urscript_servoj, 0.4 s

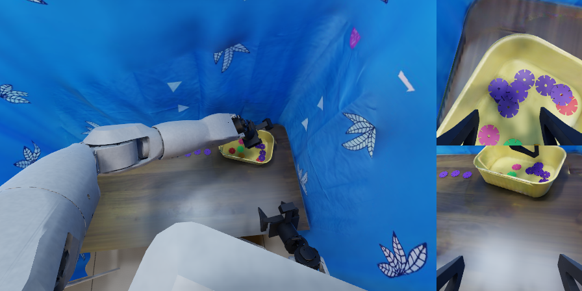R joints 37 -15 15 108 1 -14 16, 297 -71 161, 64 51 -57, 56 -82 -11, 88. L joints 34 29 -72 -66 35 28 11, 582 62 86, 34 -39 -86, -79 -61 -4, 58. Torso joints -47. Base. Head 20 66. Camera 137 78 968, 37 13 -92, 35 -94 0
servoj([0.6448, -0.2614, 0.2586, 1.8786, 0.0179, -0.2412, 0.2867]) # right
rq_move(5) # right
servoj([0.5909, 0.5140, -1.2650, -1.1585, 0.6189, 0.4941, 0.1855]) # left
rq_move(91) # left
set_torso([-0.047])
set_base([0.000, 0.000, 0.0000])
set_head([0.3527, 1.1594])

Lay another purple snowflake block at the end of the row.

rq_move(0) # right
servoj([0.5886, 0.4636, -1.2858, -1.0179, 0.6005, 0.4238, 0.2030]) # left
rq_move(89) # left
